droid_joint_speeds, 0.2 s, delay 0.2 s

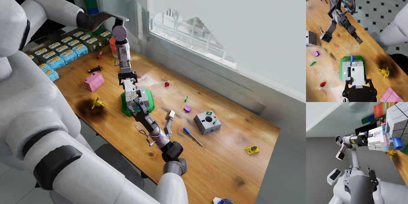R joints 24 57 -66 -86 116 56 67, 299 -98 183, 5 92 39, -24 39 -89, 62. L joints -102 29 109 -91 -33 20 -69, 386 39 148, -15 -22 -96, -83 56 0, 47. Camera 49 -447 735, 45 43 -78, 69 -73 0

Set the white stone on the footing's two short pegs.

[0.14, 0.03, -0.21, 0.00, 0.04, -0.08, 0.06, 0.13, -0.11, -0.03, 0.15, 0.00, -0.13, -0.05, 0.08, 0.96]
